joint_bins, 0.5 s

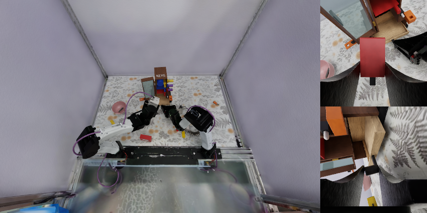R joints 44 117 36 61 24 96, 359 -5 40, 90 32 -31, -27 -15 -95, 33. L joints -54 74 46 -3 -40 -5, 289 87 171, 91 -15 -38, -27 -93 -27, 49. Camera -173 -1 957, 51 2 -86, 1 -100 -2

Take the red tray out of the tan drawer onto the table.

124 131 138 120 127 129 133 135 110 79 210 166 205 18
